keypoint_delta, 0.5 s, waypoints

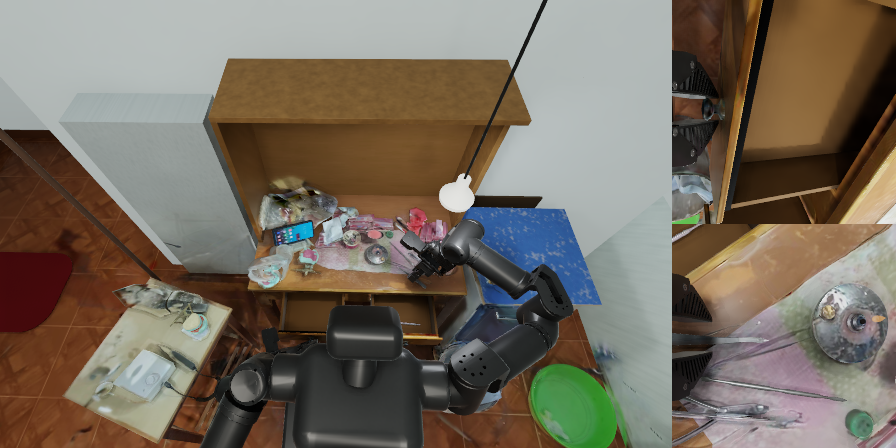R 269 1192 543, -18 97 15, 64 0 77, 27. L -105 1302 321, 52 71 48, 82 -58 -3, 20. Camera 1230, -1 84 54, 100 2 0

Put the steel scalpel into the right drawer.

R501524500498501501507501504 L500500500489508500511492500
